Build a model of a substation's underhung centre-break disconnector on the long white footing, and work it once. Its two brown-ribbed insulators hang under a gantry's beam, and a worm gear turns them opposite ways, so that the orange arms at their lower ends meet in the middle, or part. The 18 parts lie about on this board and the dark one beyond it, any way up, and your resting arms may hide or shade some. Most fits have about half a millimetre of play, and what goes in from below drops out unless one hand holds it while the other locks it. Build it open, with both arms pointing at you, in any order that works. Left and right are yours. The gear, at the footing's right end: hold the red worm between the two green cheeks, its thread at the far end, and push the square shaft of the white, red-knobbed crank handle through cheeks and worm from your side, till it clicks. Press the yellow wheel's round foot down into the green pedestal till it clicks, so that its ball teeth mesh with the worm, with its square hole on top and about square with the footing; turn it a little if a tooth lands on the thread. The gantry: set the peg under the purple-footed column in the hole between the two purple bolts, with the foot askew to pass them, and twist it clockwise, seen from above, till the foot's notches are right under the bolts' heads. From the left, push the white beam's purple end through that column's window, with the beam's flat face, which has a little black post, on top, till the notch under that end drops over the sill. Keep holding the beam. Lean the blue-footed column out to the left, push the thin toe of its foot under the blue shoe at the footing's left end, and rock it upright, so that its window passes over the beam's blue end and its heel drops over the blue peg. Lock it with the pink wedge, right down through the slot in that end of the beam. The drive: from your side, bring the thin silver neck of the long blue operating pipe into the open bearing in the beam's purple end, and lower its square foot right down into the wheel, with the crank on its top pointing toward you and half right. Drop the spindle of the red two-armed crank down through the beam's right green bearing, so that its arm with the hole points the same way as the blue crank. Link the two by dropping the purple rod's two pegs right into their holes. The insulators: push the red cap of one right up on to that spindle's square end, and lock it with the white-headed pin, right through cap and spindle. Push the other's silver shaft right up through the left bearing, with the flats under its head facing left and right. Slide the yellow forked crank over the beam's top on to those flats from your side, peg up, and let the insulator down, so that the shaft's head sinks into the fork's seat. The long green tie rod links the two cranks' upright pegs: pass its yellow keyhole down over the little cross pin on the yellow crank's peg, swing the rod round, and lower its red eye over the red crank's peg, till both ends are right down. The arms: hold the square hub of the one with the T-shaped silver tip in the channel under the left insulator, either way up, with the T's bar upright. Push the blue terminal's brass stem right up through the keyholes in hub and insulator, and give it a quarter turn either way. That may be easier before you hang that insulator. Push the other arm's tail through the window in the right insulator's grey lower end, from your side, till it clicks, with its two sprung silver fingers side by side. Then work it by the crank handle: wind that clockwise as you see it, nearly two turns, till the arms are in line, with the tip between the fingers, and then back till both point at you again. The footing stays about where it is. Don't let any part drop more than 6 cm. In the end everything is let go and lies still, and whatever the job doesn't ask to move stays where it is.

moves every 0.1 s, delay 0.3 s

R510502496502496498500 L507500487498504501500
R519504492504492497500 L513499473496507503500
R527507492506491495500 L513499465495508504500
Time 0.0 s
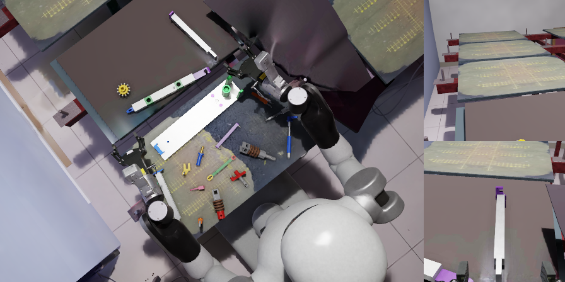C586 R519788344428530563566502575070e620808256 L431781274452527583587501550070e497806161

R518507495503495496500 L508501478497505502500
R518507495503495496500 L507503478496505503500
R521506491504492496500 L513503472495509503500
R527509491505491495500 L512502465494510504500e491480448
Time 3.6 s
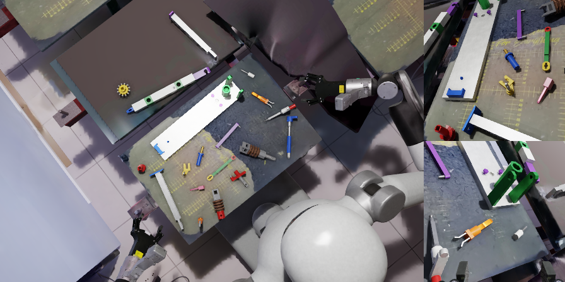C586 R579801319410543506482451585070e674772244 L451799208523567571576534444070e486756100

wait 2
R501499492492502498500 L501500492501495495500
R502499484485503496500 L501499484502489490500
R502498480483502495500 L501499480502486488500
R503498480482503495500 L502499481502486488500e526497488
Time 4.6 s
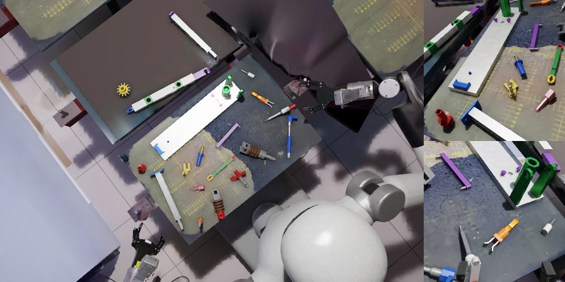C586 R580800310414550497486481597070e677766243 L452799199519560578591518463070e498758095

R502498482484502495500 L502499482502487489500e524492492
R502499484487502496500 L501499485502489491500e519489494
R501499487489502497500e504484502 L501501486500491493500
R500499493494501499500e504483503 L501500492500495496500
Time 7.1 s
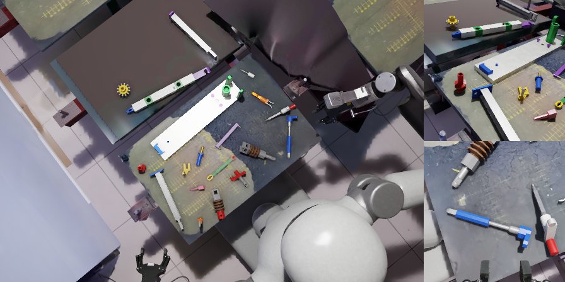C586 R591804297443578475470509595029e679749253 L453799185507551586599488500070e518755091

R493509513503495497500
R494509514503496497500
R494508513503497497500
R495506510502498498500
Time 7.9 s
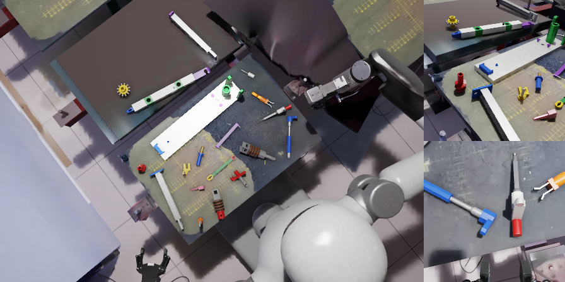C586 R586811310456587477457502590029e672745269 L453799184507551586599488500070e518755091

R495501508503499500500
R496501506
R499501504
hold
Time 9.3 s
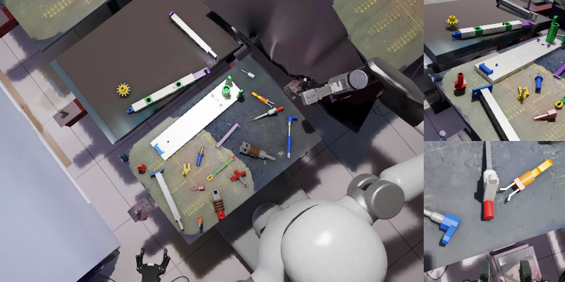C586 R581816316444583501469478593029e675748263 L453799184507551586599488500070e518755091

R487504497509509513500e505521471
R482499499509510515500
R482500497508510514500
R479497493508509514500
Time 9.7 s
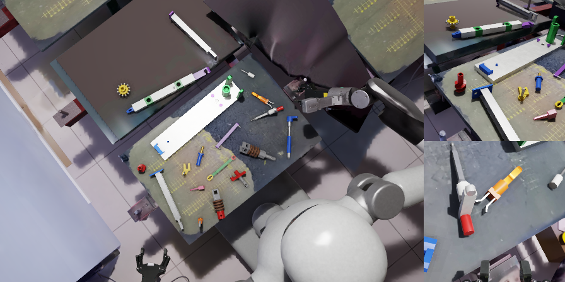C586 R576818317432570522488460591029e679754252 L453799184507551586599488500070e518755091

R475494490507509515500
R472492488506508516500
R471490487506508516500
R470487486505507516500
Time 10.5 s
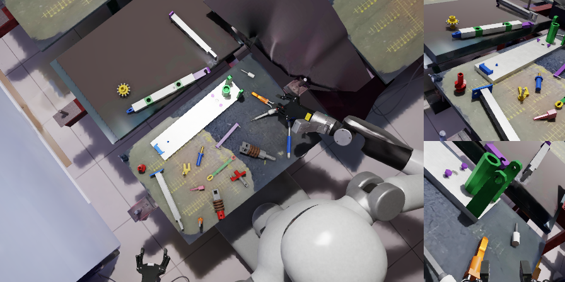C586 R556813310420530552531447579029e676768241 L453799184507551586599488500070e518755091

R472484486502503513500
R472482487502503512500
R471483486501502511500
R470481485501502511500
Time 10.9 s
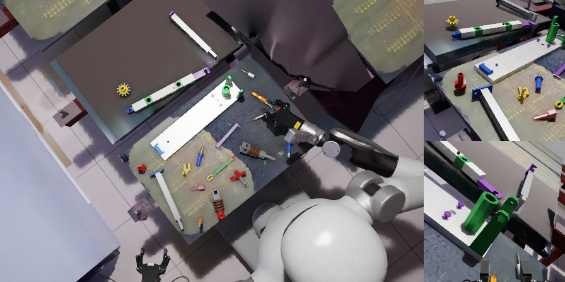C586 R546807305419515557544450575029e671778238 L453799184507551586599488500070e518755091

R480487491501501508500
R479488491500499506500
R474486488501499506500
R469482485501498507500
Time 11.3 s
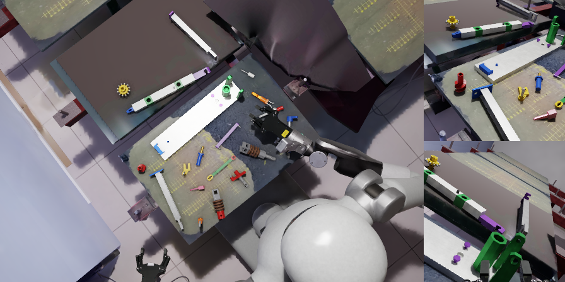C586 R536801300419503559552456573029e664788236 L453799185507551586599488500070e518755091

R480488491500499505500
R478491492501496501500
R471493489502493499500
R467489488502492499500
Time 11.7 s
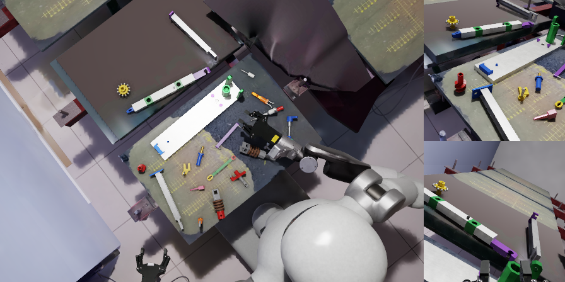C586 R526796295418497557553459574029e657795237 L453799184507551586599488500070e518755091

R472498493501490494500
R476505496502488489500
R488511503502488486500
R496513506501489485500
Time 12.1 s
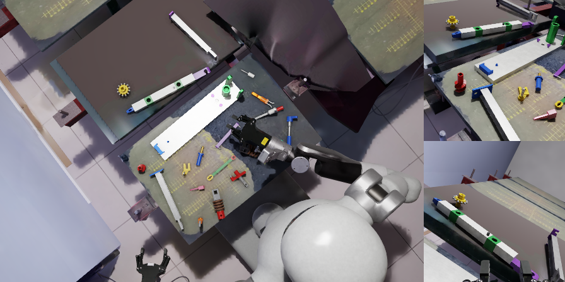C586 R515796290411501546541456580029e652799242 L453799184507551586599488500070e518755091

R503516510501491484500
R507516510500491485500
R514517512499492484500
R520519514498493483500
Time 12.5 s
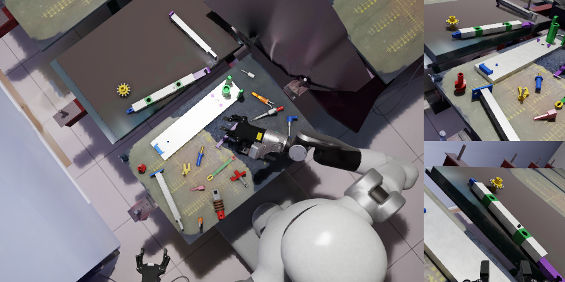C586 R512803291407522531516450585029e651796253 L453799184507551586599488500070e518755091

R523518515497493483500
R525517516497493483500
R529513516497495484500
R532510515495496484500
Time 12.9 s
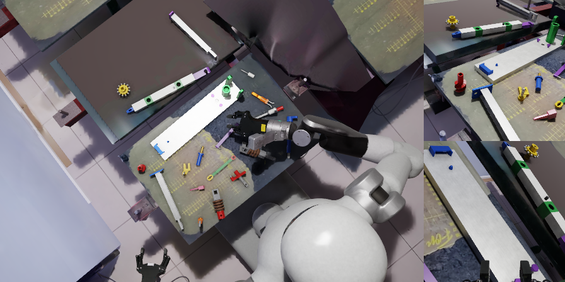C586 R519812294413545517493453588029e654788264 L453799184507551586599488500070e518755091

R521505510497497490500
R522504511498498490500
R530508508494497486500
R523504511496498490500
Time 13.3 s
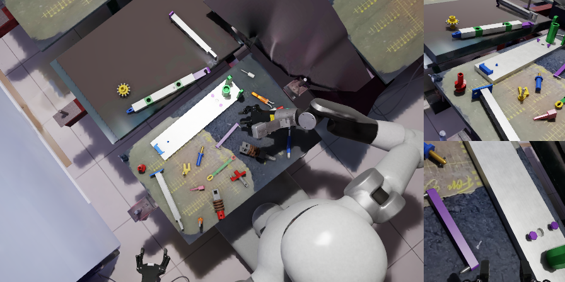C586 R530817299423563508478461590029e657779271 L453799184507551586599488500070e518755091

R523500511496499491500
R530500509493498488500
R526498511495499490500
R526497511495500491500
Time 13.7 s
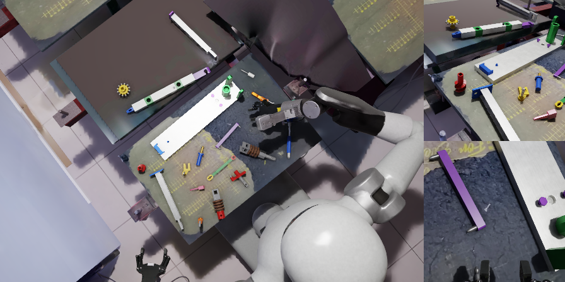C586 R541820300434575499469474591029e659771276 L453799184507551586599488500070e518755091

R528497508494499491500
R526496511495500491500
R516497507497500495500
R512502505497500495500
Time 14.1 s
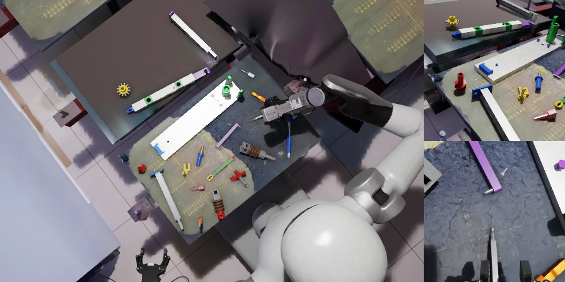C586 R553820303446584490464488593029e661764279 L453799184507551586599488500070e518755091

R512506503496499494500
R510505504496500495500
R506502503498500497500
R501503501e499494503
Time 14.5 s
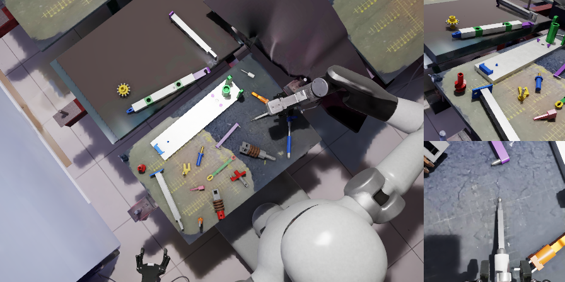C586 R559821305454588484462497593029e661760281 L453799184507551586599488500070e518755091

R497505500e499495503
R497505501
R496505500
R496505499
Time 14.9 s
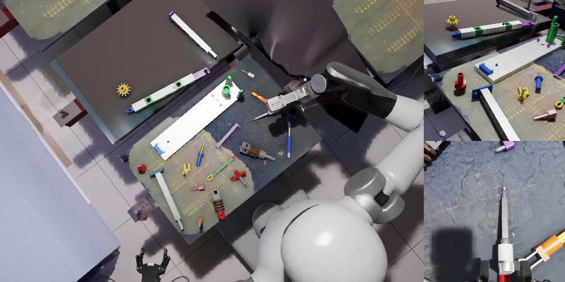C586 R561823305457589482462500593029e660759282 L453799184507551586599488500070e518755091

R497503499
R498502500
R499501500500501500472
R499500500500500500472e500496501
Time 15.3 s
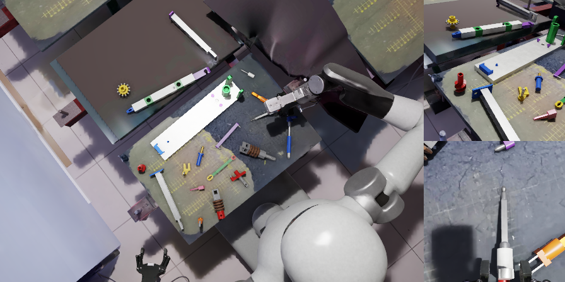C586 R559825305457588482462500593029e659760282 L453799184507551586599488500070e518755091

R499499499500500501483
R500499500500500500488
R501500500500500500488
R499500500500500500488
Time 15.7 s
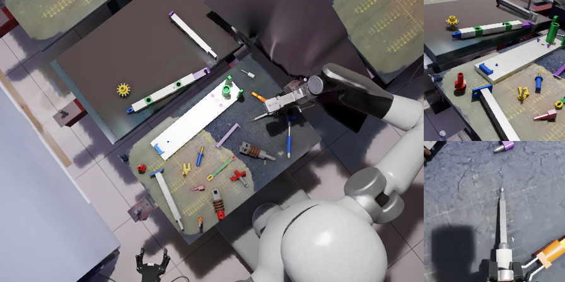C586 R559825305456588483463500593014e659760282 L453799184507551586599488500070e518755091

hold
hold
hold
hold
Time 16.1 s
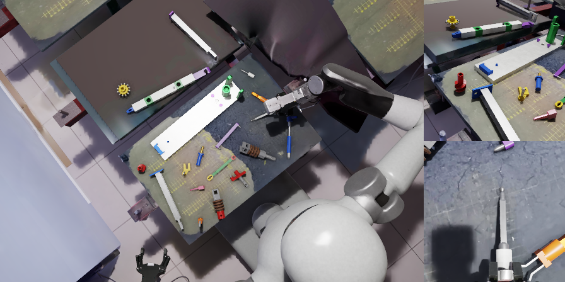C586 R559825305457588482463500593014e659759283 L453799184507551586599488500070e518755091

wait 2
R499487500 L509495511503503495460
R499474499499500501490 L519490522506506489460
R498476501 L515492518505505492471
R491478496496502504490 L514493516504504493490
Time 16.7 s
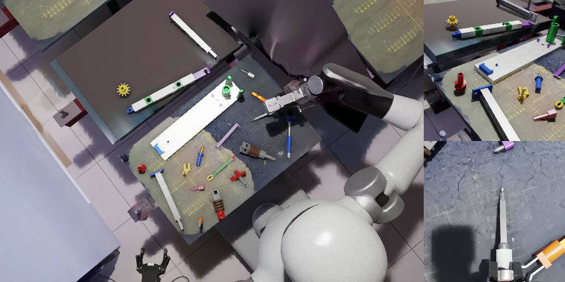C586 R559824304457588482463501593014e659759283 L455798186509550586599485498058e517756091

R483474489491504506490 L517492520505505490500
R482474490492504507490 L518492520506506490500
R480474490492503508490e497500503 L517492520506506491500
R479474488490504508490e496501503 L518491522506506490500e481496503
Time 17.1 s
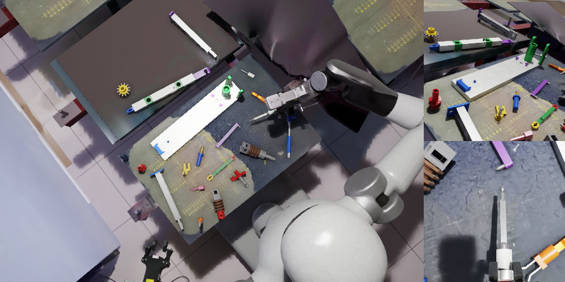C586 R556814302452585477466506594014e659757283 L461795194521541589595472490030e512756091

R482477491492504506490 L516492520505505491500e481494503
R481476491492504507490 L517494518504506490500
R478473488490504508490 L519492520506506489500
R481476489491504507490 L517492519505506491500
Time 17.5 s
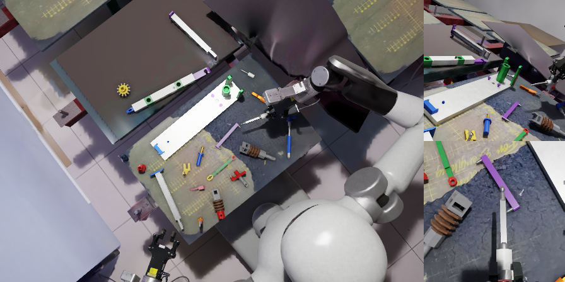C586 R548804297443576469470515594014e657760284 L468790202533529590590461480029e505757093

R480476489491504508490 L516492519505505491500
R479474487490504508490 L517491522506506490500
R482478488491503507490e494508501 L516493519505505491500
R481476488491503508490e494507501 L517492519505505491500
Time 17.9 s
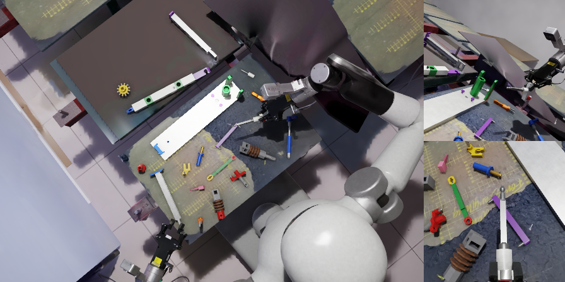C586 R540793293433565464474525593014e655765284 L475787210543516589581450470029e498757095

R480474488491504508490 L519491521506506490500
R481476488492503507490 L517492519505506491500e474496513
R481476487491503507490 L516492519505506491500
R479473487489504508490e490513499 L518492521506506490500
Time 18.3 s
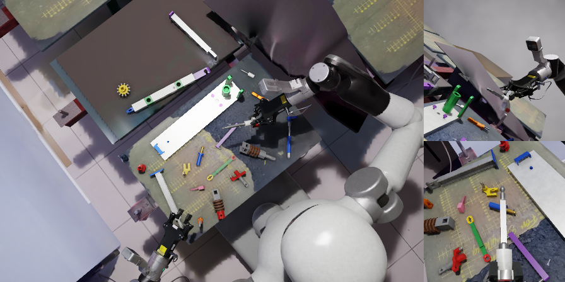C586 R532784288424552460476535590014e651770284 L482783218551501586570442459029e490758099

R481475488491503508490e494506500 L516493519505505492500
R483478489492504507490 L516493519505506492500
R480474486490504508490 L518491521506506490500
R482476486490503508490e491510499 L516491519505506491500e496530517
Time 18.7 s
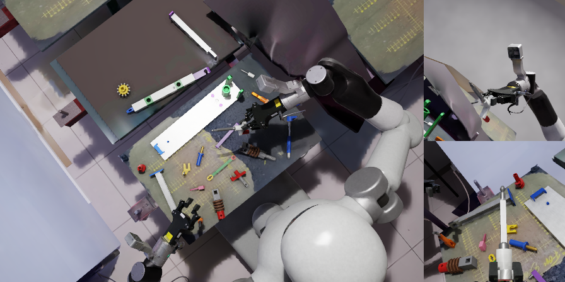C586 R524774284418538458477545586014e646777283 L489779226557487581559437449029e479758106

R482476487491503508490e495503501 L515489520506505491500e507545516
R482478489492504506490 L515488521507504491500
R483477488491503506490 L515489519507504491500
R490485492495501505490e498498503 L509493512504503495500
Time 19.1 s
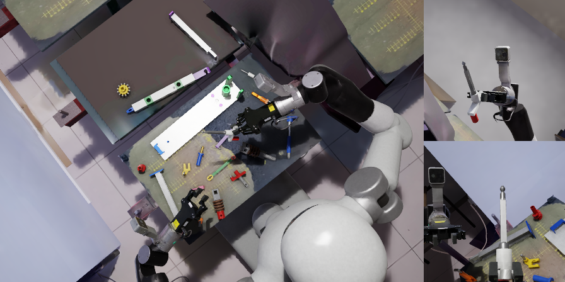C586 R516764279412523459477555581014e642782283 L496776234560473575545433440029e475765113

R492488494496501504490e502494504 L507495509503503496500
R492490495496502502490 L507496510503503496500
R492489493496502503490 L508496510503502495500
R493490494497501503490 L507496507503502496500
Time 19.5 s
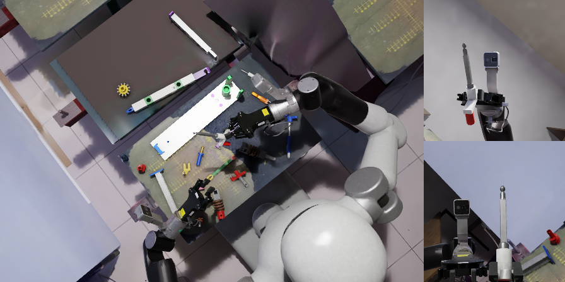C586 R511757276409513460476560576014e639784283 L500773239561463570536434434029e478777119

R495492495497501503490 L506497506502502497500
R496493496497501503490 L504498505
R496494496497500502490e499500501 L504498505501501498500
R496495496498501501490e498500501 L505499505501501497500
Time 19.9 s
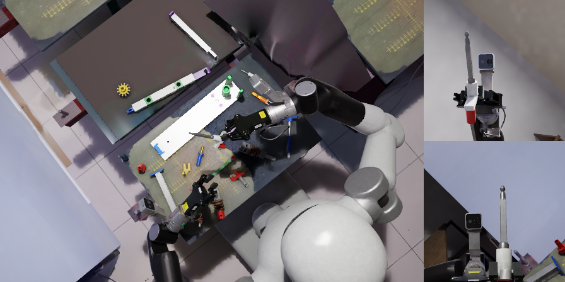C586 R508753274408507462475563574014e637785283 L503771243561457567530434431029e479783123

R496495498499501501490 L505499505501501497500
R497494497 L503499504
R498496499 L501500502
R500499500
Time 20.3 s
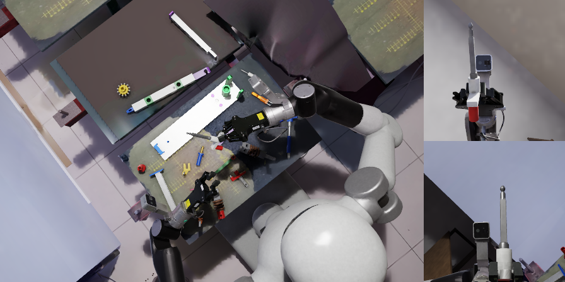C586 R506752273407505463475565572014e636785283 L504770244560454565527435429029e480785125

hold
hold
L514500507495501498500
L527500515490501497500
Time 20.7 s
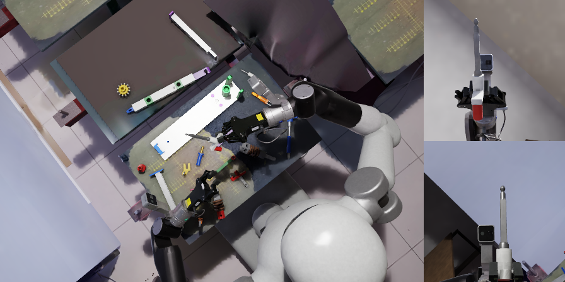C586 R506751272407504463474565572014e635786283 L504770245560454565526435429029e480786126

L534498515489502496500
L522498508494501497500
L523500506493501496500
L529504510489501495500
L535503510489502494500
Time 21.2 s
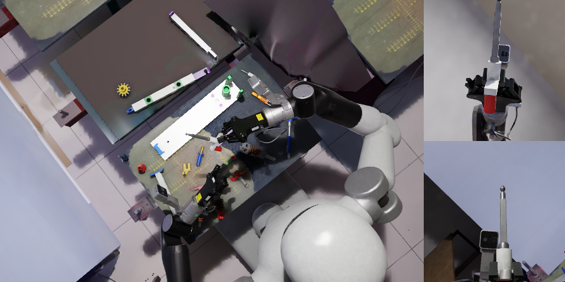C586 R506751273407504463474565572014e636786283 L514770250559460570523425438029e482787126

L527496515492498490500
L520490520494494487500
L499484518502492488500e527523511
L481481515510490491500e524520513
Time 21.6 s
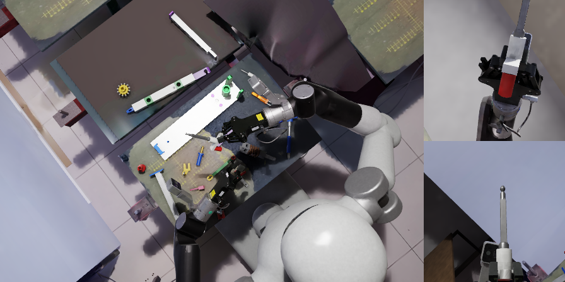C586 R506751273407504463474565572014e636786283 L525772256555466577516415451029e486791127

L478488511508491495500
L477489508509492497500
L470485507512490498500
L477490506509492499500
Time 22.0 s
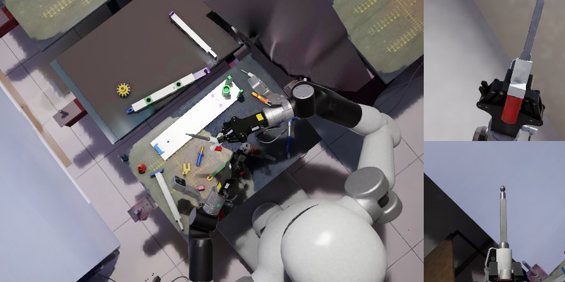C586 R506751272407504463474565572014e636786283 L522766263540455579511416447029e494798132

L479491503509493501500
L476491501511492501500
L477495502509492501500
L484492505508493501500
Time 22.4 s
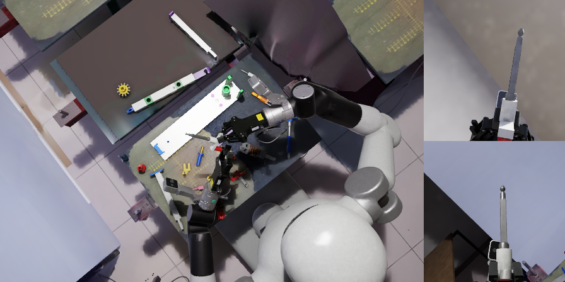C586 R506751272407504463474565572014e636786283 L512760264531442575517425435029e497801136

L485487508508493501500
L493486511505496501500
L500487512
L502491507
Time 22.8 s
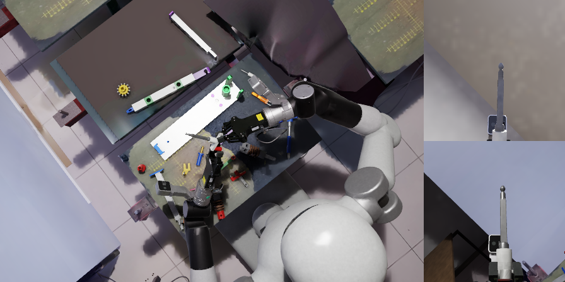C586 R506751272407504463474565572014e636786283 L505757266524433571525434429029e498804141

L502496503
L501499501500500500471e504502502
L501499500500500500471
L499500500500500500483
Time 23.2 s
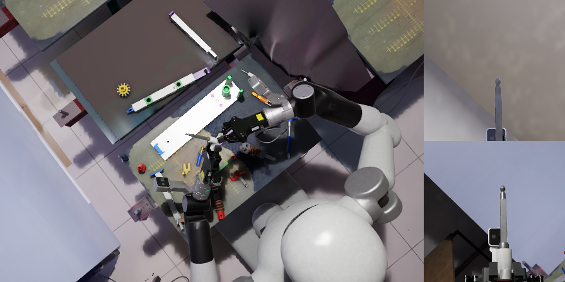C586 R506751272407504463474565572014e636786283 L504754269523432570526435428029e498805145

L499500500500500500487
L499500500500500500487
L499500500500500500487
hold
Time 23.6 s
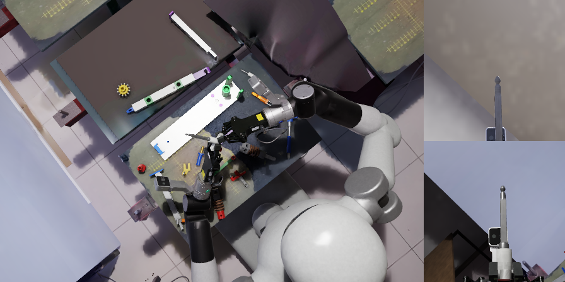C586 R506751272407504463474565572014e636786283 L505754269524432570526435428014e499805145

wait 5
R500499500499500500514
R500499500499500500510
R500500500500500501508
hold
hold
hold
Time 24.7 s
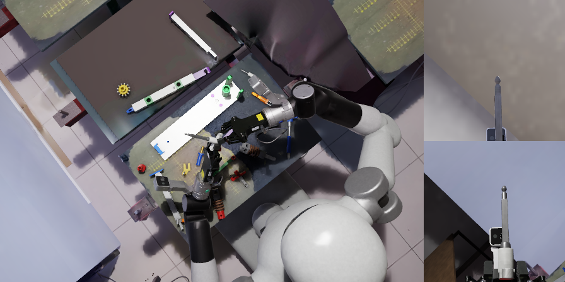C586 R506750273407503463474565571023e636786283 L504754269524432570526435428014e499805145

R511500504
R522499508
R525501511
R521503509
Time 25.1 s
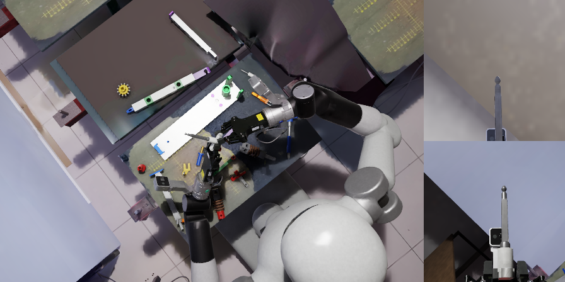C586 R507750273407502463473565571023e638785282 L504754269524432570526435428014e499805145

R516503507
R509502503
R508501502
R509501502
